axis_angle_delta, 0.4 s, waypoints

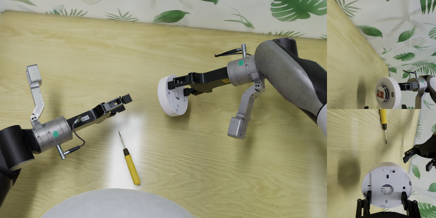R 460 -44 109, -13 82 -56, -8 55 83, 58. L 404 89 122, 55 -79 -26, 3 -29 96, 64. Camera 115 -36 1105, 28 3 -96, 10 -100 0

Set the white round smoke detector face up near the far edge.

right position: 0.1 1.0 0.4; rotation: 0.77 0.39 -0.50 14.4; gripper: 1.7
left position: 1.4 1.6 0.9; rotation: -0.82 0.51 0.27 13.9
